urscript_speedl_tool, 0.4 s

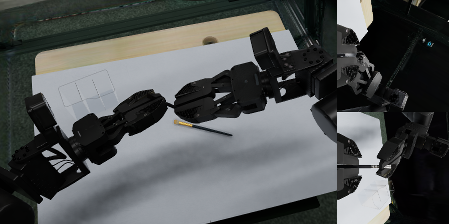R 26 526 246, -90 42 -7, -5 5 100, 6. L -23 495 243, 82 0 57, 49 -50 -71, 6. Camera 718, 0 91 41, 100 0 0

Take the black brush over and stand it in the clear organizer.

speedl(in_tool([0.001, 0.000, -0.001, 0.00, 0.00, 0.00]), a=5) # right
rq_move(147) # right
speedl(in_tool([0.000, 0.000, 0.000, 0.00, 0.00, 0.00]), a=5) # left
rq_move(255) # left
